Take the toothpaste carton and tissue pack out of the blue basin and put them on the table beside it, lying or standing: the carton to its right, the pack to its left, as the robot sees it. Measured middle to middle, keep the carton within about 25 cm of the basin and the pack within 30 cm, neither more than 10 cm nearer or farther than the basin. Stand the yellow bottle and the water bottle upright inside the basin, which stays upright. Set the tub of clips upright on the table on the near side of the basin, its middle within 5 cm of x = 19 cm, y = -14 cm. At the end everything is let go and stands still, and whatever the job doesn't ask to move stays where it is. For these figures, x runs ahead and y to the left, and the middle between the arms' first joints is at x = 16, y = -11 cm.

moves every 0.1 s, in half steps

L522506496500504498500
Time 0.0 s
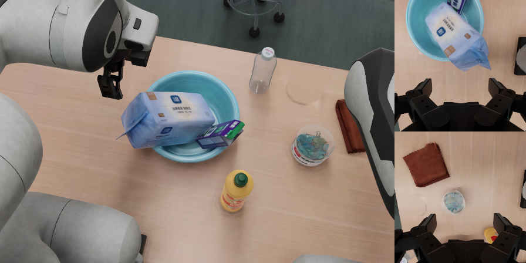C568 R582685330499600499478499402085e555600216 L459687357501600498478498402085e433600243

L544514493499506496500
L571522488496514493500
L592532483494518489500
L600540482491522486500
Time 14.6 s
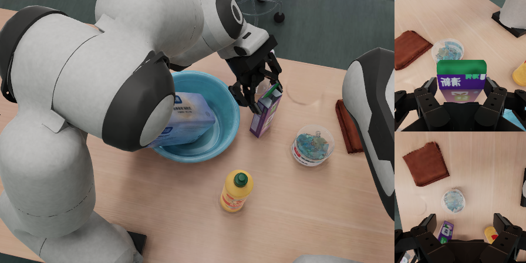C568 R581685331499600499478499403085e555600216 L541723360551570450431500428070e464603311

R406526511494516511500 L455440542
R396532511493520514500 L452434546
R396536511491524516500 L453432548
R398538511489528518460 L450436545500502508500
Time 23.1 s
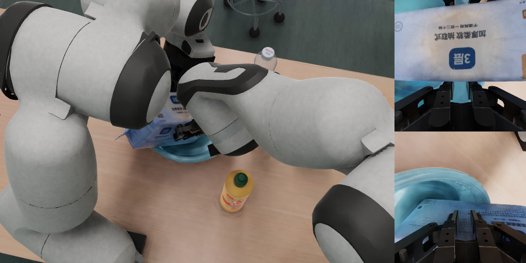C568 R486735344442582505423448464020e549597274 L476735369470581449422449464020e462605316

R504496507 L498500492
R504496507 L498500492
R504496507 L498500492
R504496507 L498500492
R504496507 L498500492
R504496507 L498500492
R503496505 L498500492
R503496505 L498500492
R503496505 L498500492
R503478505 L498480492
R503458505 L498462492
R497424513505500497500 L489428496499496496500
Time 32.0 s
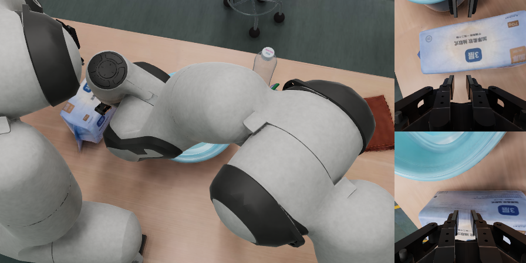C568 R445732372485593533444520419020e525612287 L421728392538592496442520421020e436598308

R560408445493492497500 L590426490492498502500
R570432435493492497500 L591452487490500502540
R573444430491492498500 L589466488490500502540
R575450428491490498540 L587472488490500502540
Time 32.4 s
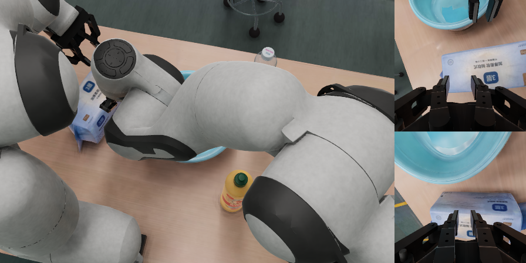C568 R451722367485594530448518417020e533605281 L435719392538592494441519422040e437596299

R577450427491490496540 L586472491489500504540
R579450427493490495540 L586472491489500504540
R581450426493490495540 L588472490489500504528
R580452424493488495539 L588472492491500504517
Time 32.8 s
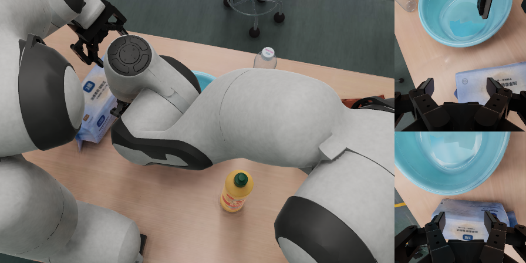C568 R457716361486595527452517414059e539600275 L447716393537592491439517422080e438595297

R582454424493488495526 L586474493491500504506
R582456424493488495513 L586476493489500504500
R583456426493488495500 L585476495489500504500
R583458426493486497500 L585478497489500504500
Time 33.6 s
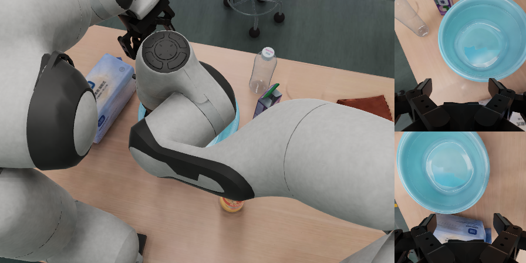C568 R475705346488598516466511407085e555593257 L477710391535592486436513425085e443595296

R585468427493488497500 L588486509489502504500
R583470428493488497500 L590490510487500505500
R583472426493488497500 L591496514487500507500
R580474422494486499500 L595500515487500507500
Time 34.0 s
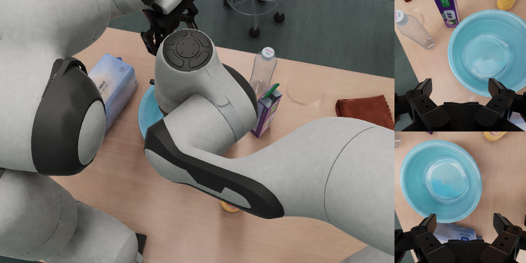C568 R485700339490599512472509404085e563592248 L490707390534592483434511426085e445595296

R578476421494486499500 L597504517487500507500
R578478421494488499500 L598506519487500505500
R578480421494488499500 L598506519485500505500
R576482421494488499500 L600506518485500505500
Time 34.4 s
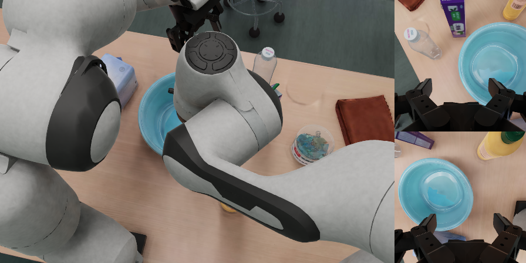C568 R493697332491599509478506403085e570593241 L502706390532593480432509427085e449596299

R576484421494488501500 L602508520487498505500
R576488421494488501500 L604508520487498505500
R576490421494490501500 L604510518487498505500
R576492421496490501500e572544404 L604512518486498503500
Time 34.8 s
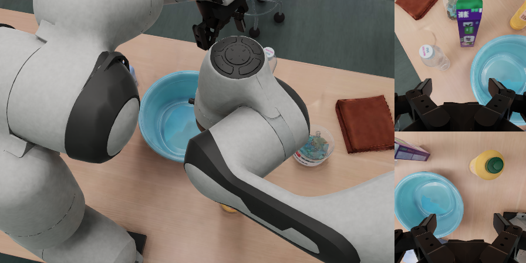C568 R502694325493600504483503401085e578596232 L516705390531593478430506428085e454598304

R574496424496490501500e570548404 L604514518488498502500
R570502431498492502500 L597516517488498502500
R567506437 L593518516488498502500
R559512447500496502500 L580520514488496502500
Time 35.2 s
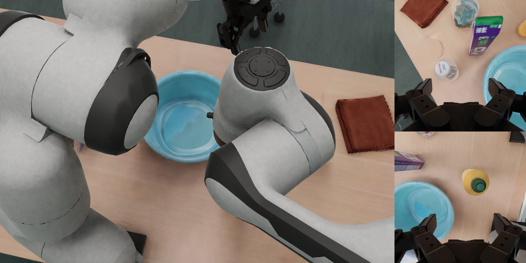C568 R511692316493600501489500401085e586601223 L531706391530592476429504430085e459601308

R554516452 L571522516488496502500
R547520460 L558524515488496502500
R544522465 L550524514488496502500
R539524472502498500500 L541524512490496502500
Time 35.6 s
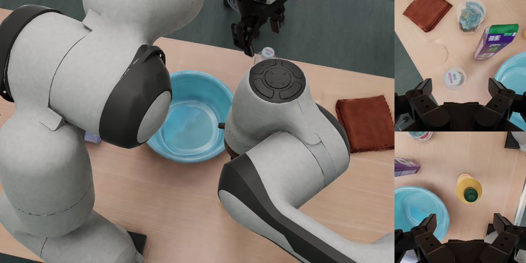C568 R515693312493600500490499401085e589604218 L538707391529592475428503430085e463603312

R536524474 L537524511490494502500
R532524479 L533522510490494502500
R529524482 L529522510490494502500
R527524484 L527524511492494500500
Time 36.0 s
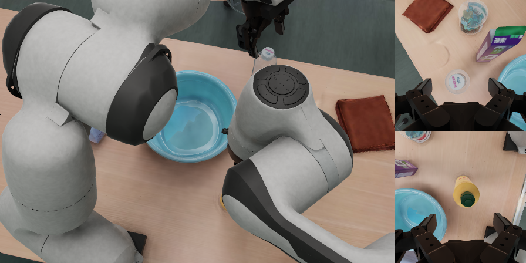C568 R516695310493600499491499400085e590605217 L540709391528592474428502430085e464605313

R526524487 L524526509492494500500
R524524489 L522528510492494500500
R523526491 L520528510492494500500
R521522494 L521524512494494499500
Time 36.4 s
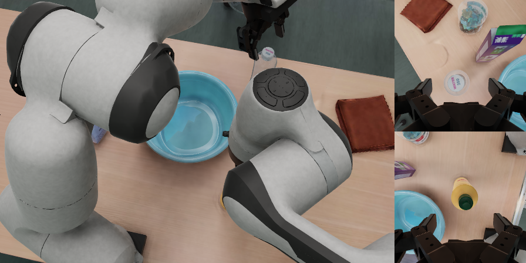C568 R517696310494600498491498400085e590605217 L540711391528592473428501430085e465605314

R521520494 L521520514494494499500
R520516496507500503500 L521516514494494499500
R520516496507500503500 L521514514496494499500
R518514496507500503500 L521514512496494499500
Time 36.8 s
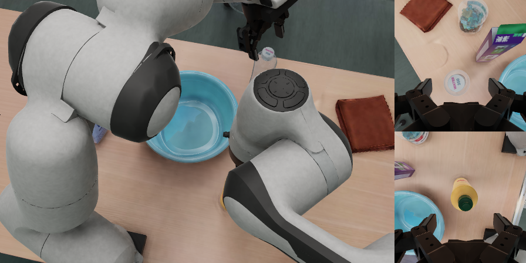C568 R517697309494600498491497400085e590605217 L541712391528592473428501430085e466606315

R518514496507500503500 L521514512494494499500
R517512494 L519512512494494499500
R515508495 L514510509496496499500
R509504496 L507504505
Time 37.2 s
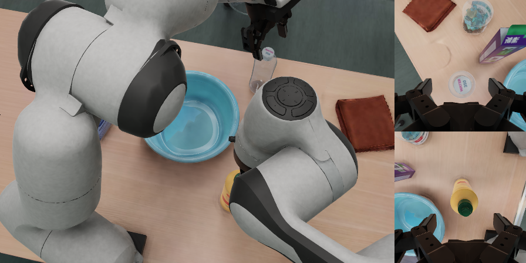C568 R519699309493600500491499400085e591607214 L543714393528592472430500429085e467608317

R504500499
L496494499
R499498504 L493492495
R499500504 L495492495
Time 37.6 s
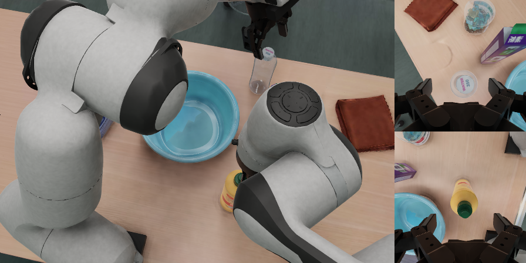C568 R520699308492600502491501400085e592608212 L544714394529592472430500428085e467608318

R498500502 L496494493
R496500503 L496494493
R496500503 L496494493
R496500503 L497496495
R496500503 L497496495
R496500503 L495496497
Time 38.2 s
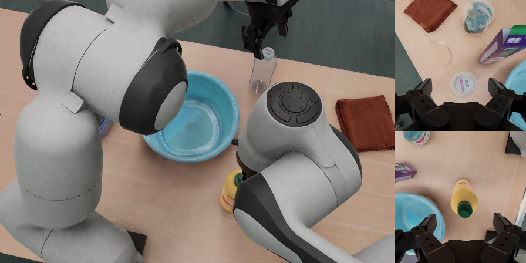C568 R520699309492600502491501400085e592608212 L544714393529591471430500429085e467608318

R496500503 L495496497
R496500503 L495498497
R496500503 L495502497
R496500503 L495504497
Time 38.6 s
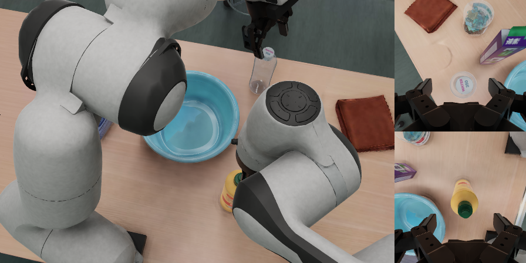C568 R520699309493600501491501400085e592608213 L544713393529591471430500429085e467608317

L495504497
L495502497
hold
hold
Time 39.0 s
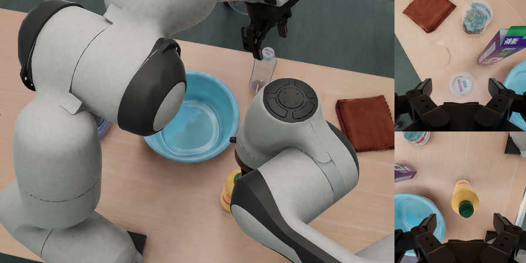C568 R519699309493600501491500400085e591607214 L543713392529591471430499429085e467608317

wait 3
L501502504
L501504504
R499514496 L500516500
R499528494 L500524498
